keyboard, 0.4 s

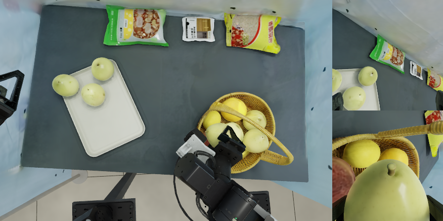R 164 554 -22, 28 72 64, 40 -69 60, 73. L -296 378 86, 23 53 82, 78 -60 17, 92. Camera 711, 2 99 10, 100 -2 0

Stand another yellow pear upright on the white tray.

R> a56 r9 w3 i2 q1 j9 x6
